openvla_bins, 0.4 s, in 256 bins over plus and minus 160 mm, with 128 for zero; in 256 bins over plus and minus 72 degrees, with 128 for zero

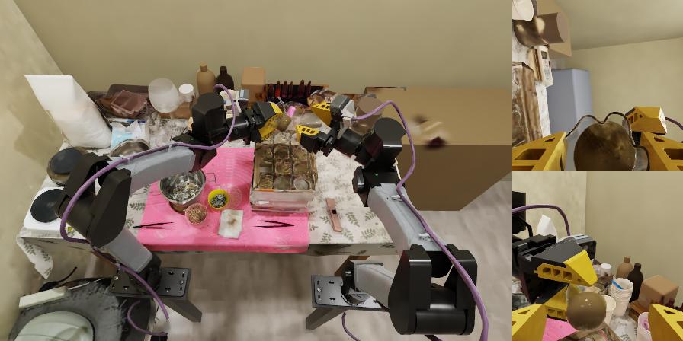R 123 -122 697, -79 -54 29, 61 -70 37, 62. L 49 -133 757, 92 -26 28, 13 -48 -87, 44. Camera 840, 0 -55 -84

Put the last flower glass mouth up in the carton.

162 147 115 128 128 128 170 122 141 127 164 96 155 0
